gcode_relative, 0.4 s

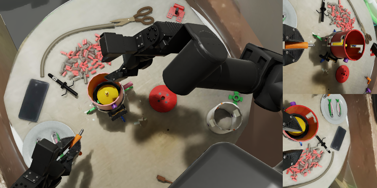R 439 -61 217, 32 52 -79, 89 -45 7, 42. L 335 144 154, 26 -59 -77, -92 -40 0, 16. Camera 182 20 1005, 17 -13 -98, -61 -79 0

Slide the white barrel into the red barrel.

T1 G91 G1 X-33.3 Y-26.2 Z-10.1 A4.9 B-5.0 C-7.8 S105.1
T2 G91 G1 X0.0 Y0.0 Z0.0 A0.0 B0.0 C0.0 S0.0
